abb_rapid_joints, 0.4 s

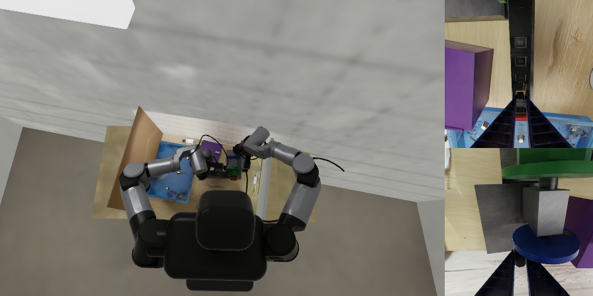R joints 94 -173 -86 -81 85 -52 -37, 433 -112 89, 0 16 -99, 2 99 16, 17. L joints -63 42 -67 -101 65 80 110, 327 81 77, -1 -10 -99, -100 4 1, 16. Camera 66 -12 1362, 30 0 -95, 2 -100 1
T_ROB_R: MoveAbsJ [93.6,-172.6,-85.7,-81.0,85.3,-51.6,-36.6], vmax, fine, tool0;
T_ROB_R: g_MoveTo 17.0;
T_ROB_L: MoveAbsJ [-63.5,42.3,-67.3,-101.5,65.4,79.6,109.8], vmax, fine, tool0;
T_ROB_L: g_MoveTo 16.4;

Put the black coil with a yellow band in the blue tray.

T_ROB_R: g_MoveTo 0.0;
T_ROB_L: MoveAbsJ [-63.2,41.5,-68.1,-100.2,64.6,79.1,110.1], vmax, fine, tool0;
T_ROB_L: g_MoveTo 15.6;
